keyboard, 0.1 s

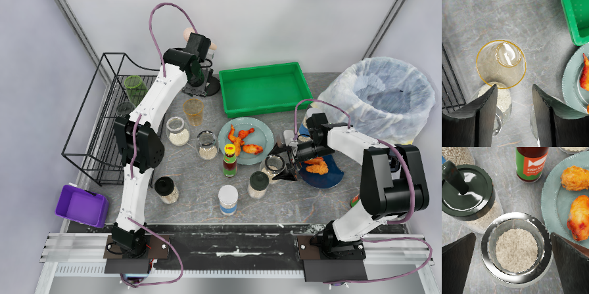R 156 765 363, -90 42 -8, -8 2 100, 85. L -103 682 615, 6 85 52, 96 10 -26, 37. Camera 860, -2 87 50, 100 3 0

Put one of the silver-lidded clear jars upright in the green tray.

L> f4 s1 x1
